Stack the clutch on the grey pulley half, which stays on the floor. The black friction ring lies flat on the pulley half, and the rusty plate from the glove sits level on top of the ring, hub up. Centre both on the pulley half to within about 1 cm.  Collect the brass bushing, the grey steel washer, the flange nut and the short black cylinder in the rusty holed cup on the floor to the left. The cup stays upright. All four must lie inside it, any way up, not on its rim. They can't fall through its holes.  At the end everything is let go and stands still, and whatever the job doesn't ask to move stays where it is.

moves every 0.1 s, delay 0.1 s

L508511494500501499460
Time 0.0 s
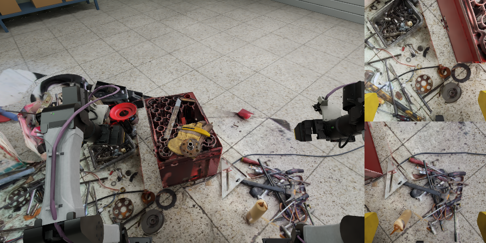C548 R608632353500587549600500501094 L430634352499589545600501499094

L515523488499503499460
L515521487499502499467
L517517486501504500487
L518517488502506500494
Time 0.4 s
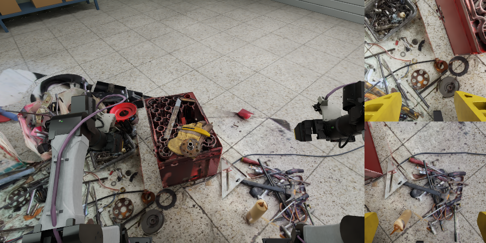C548 R608632353500587549600500501094 L434641349502591541600500496046

L521527484500508500500
L516520487500507500500
L516520488499509500500
L518521489499513501500
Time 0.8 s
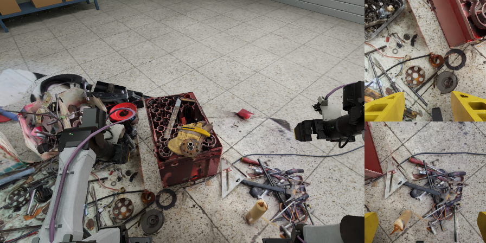C548 R608632353500587549600500501094 L440649344505592539599500488043

L521525486497515501500
L522528484496517501500
L523529485497519501500
L521526486497518501500
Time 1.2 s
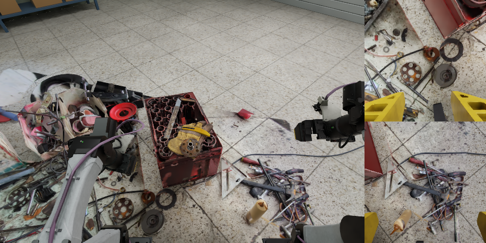C548 R608632353500587549600500501094 L446659339508594533597500474043

L522527487497518501500
L522528488497519501500
L520527488497517501500
L520529488497518501500
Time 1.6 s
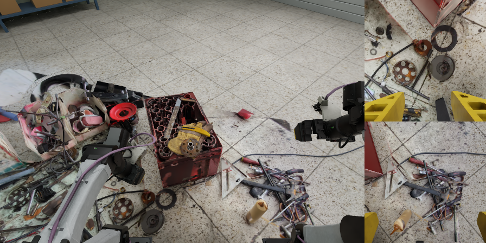C548 R608632353500587549600500501094 L452669335512596525590500456043

L521530489498519501500
L520528491498517501500
L520530492497518502500
L520532494497518503500
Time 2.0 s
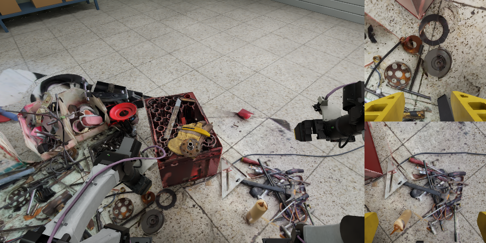C548 R608632353500587549600500501094 L458679331513597519581500441043

L517533494496517503500
L516535495497517504500
L516535497498518504500
L515533498498517504500
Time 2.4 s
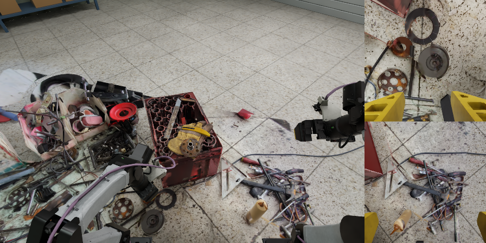C548 R608632353500587549600500501094 L464690328513599511569499427043

L514535500498517504500
L513537504498518504500
L512535503499517504500
L512536506499518505500
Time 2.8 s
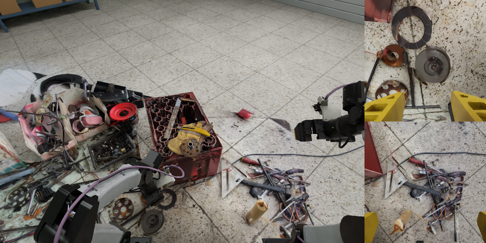C548 R608632353500587549600500501094 L468702328510599505555499416043

L512537508499519505500
L510534509499518504500
L510536509500517504500
L511536511501518504500
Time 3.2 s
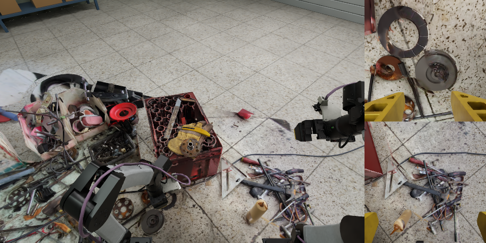C548 R608632353500587549600500501094 L471715330504600500540498408043

L513539510500518504500
L512541510500515504500
L512538513502512502500
L512533514503510501500
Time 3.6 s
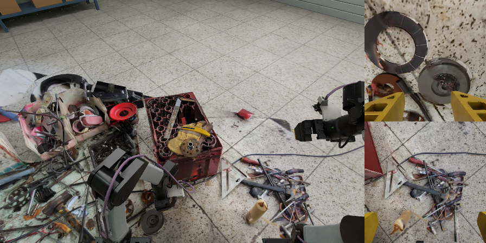C548 R608632353500587549600500501094 L473728331499600497525497403043

L510528512502508500500
L508517509502505500500
L505514505501503500500
L503513502
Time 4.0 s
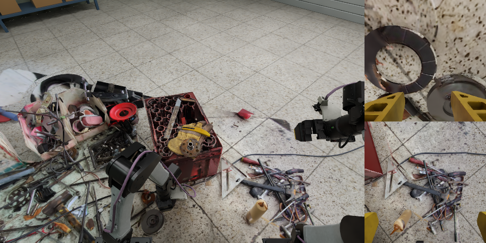C548 R608632353500587549600500501094 L476737334498600500519500402043

L501516499
L500515498
L501512498
L501511499
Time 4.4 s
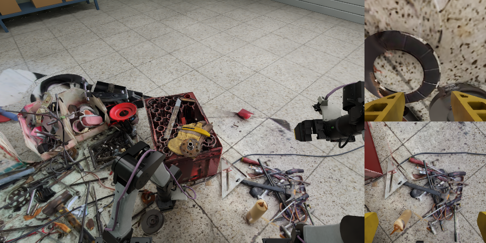C548 R608632353500587549600500501094 L476741334499600500519501402043

L501511498
L500511497
L499509496498502501500
L499506496498502501500
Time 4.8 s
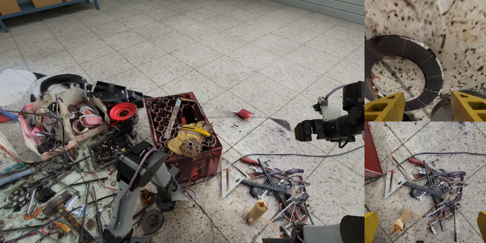C548 R608632353500587549600500501094 L476744335499600501519501402043

L499504496
L499503495498502502500
L498503494497501502500
L498503495497501502500
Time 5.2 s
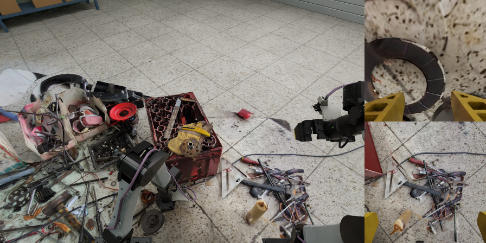C548 R608632353500587549600500501094 L477745335499600502518502402043

L498502496
L498501496
L498500497
L498500497
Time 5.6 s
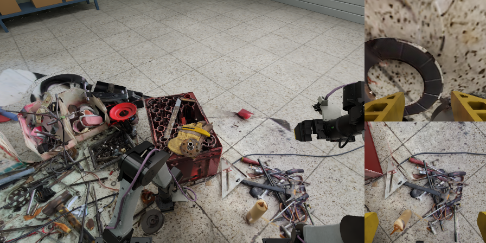C548 R608632353500587549600500501094 L476745334498600500517500402043

hold
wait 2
L499505498
L498509497
L498511497
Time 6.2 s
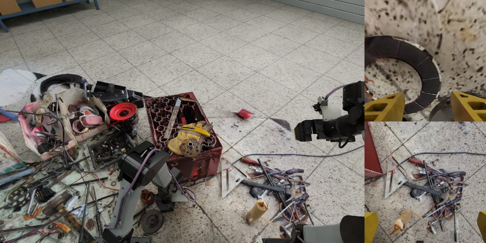C548 R608632353500587549600500501094 L476746334497600499517499402043

L499510498
L501506500
L501503501
L501501501
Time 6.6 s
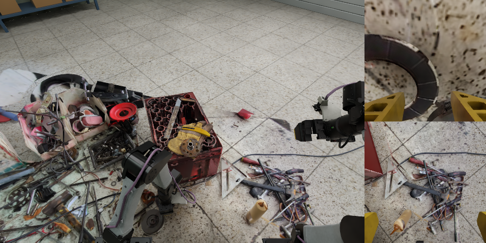C548 R608632353500587549600500501094 L475748333497600498517499402043

hold
hold
hold
L500504500
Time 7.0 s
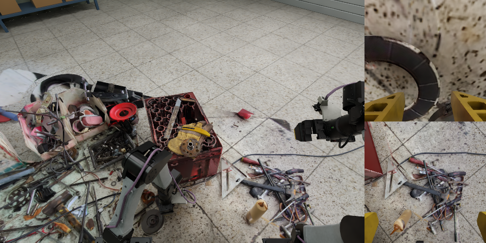C548 R608632353500587549600500501094 L475748333497600499517499402043

L501506500
L501508501
L501508501
L502507502
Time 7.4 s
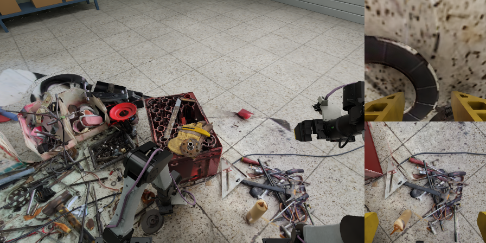C548 R608632353500587549600500501094 L475750332497600498517499402043

L503506503
L503504504501500499460
L503504504501500499460
L502504500499500499475
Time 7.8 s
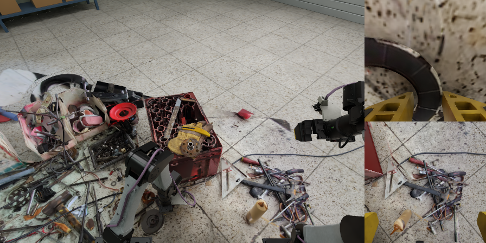C548 R608632353500587549600500501094 L475751333497600500517500401026

L502504499499500499475
L501504499499500499475
L501491499
L501478499
L494468486
L488460476
L484469466
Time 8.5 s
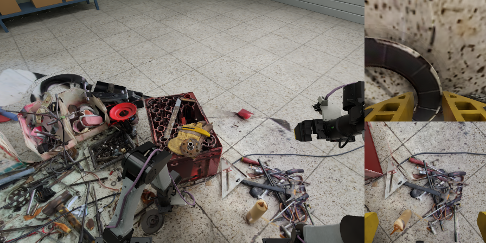C548 R608632353500587549600500501094 L474747331497600499517500401026

L482482462
L484492465
L486495471502498498490
L493494481504498496490
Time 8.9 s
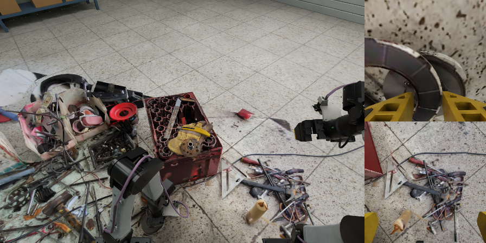C548 R608632353500587549600500501094 L466742316494600495515496401026

L497494487505498495490
L500495491505497495490
L503496497505497495490
L505500501505497496490
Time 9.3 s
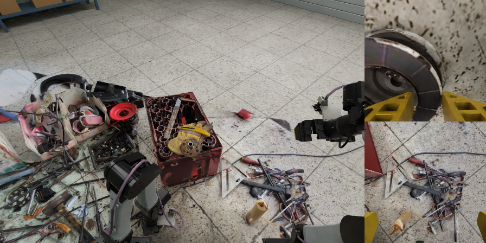C548 R608632353500587549600500501094 L461741308494600496515497401026

L506504504504498496490
L506506504504498496490
L503508501502498498490
L502507500502498498490
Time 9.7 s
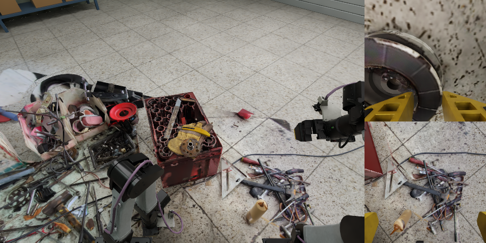C548 R608632353500587549600500501094 L461743307496600498515499401026

L503506501502498498490
L503506501502498497490
L503504503502498497490
L503502502502498498490
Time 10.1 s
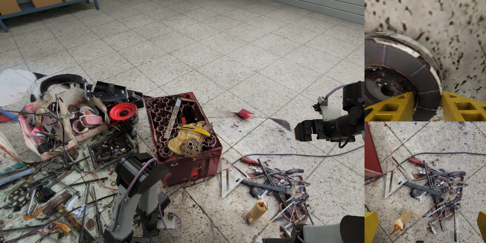C548 R608632353500587549600500501094 L461746307497600499515499401026

L503499503502498498490
L503499502
L502499501
hold
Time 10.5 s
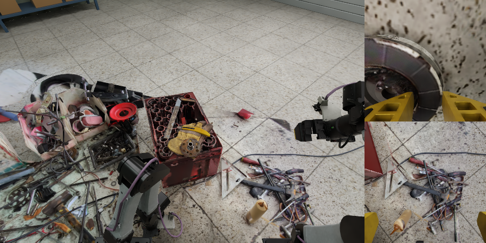C548 R608632353500587549600500501094 L462746308498600500516500401026

hold
hold
hold
hold
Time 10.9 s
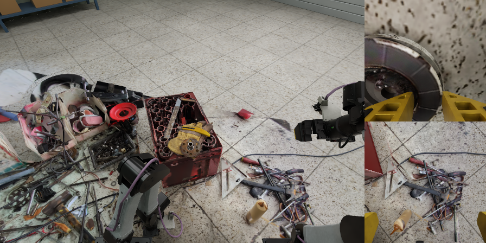C548 R608632353500587549600500501094 L462746307498600500517500401026

L501499501
L502499498
L503499496
L504499495
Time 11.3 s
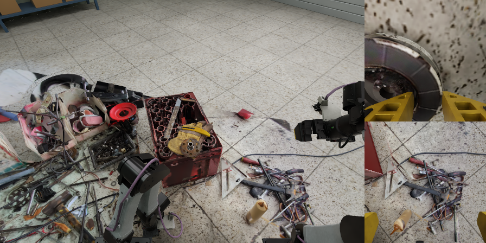C548 R608632353500587549600500501094 L462746307498600500517500401026

L503499498
L503499501
L502499502
L502499502
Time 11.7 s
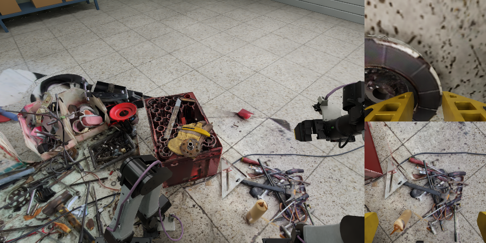C548 R608632353500587549600500501094 L462746305498600500517500401026

L502499502
L502499502
L502499502
L501499502
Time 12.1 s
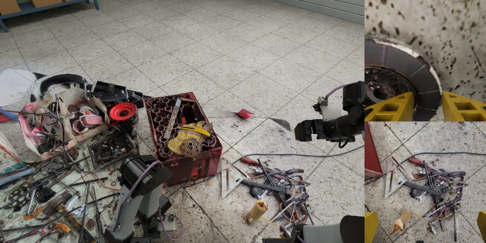C548 R608632353500587549600500501094 L463746305498600500517500402026

hold
hold
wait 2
L499500500499500500514
L499501500499500500511
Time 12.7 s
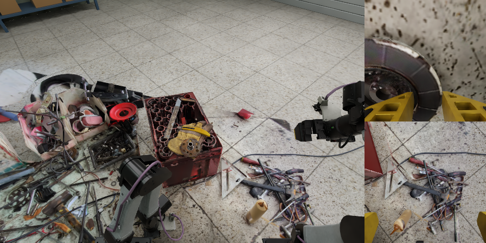C548 R608632353500587549600500501094 L463746306499600500517501402026

L499486500499500500510
L499472500
L506454506499499500518
L507447506497499502517
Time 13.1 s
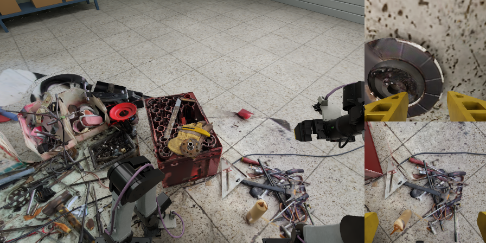C548 R608632353500587549600500501094 L465740308502600504517503402040

L511449509494495504510
L514454512491492505500
L516458513490488505500
L519458516491485503500
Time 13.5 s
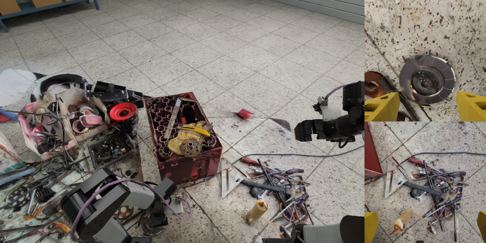C548 R608632353500587549600500501094 L474723317506600507521506402053

L522456520494483500500
L525454523496482498500
L527453526497481498500
L528453528497481497500
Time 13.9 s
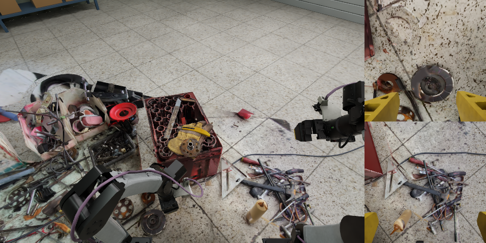C548 R608632353500587549600500501094 L484708327508599506534503406053

L529455529497481498500
L528459529497481498500
L526461530497480499500
L526460532498480498500
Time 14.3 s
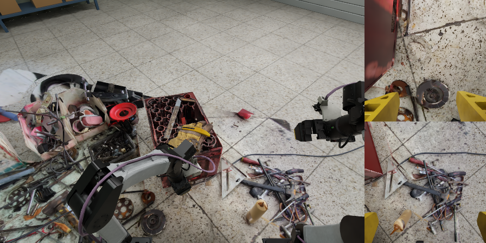C548 R608632353500587549600500501094 L496691339513599510550502413053

L526459535499480498500
L524460538499480498500
L519461542500481499500
L513463546500481500500
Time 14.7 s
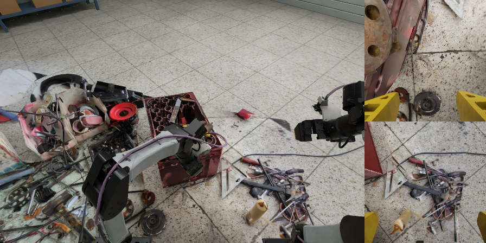C548 R608632353500587549600500501094 L506676351517597514564500423053

L501473543499485501500
L492483536498489502500
L486493527497492504500
L488498522497494504500
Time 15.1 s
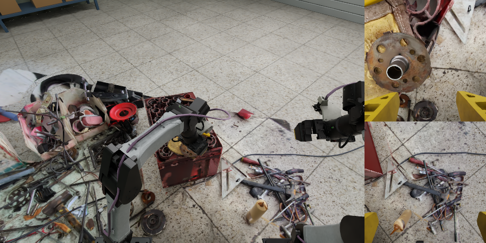C548 R608632353500587549600500501094 L509664364519596519574499432053

L493499519498496503500
L495505516499498503500
L496510513
L496514512
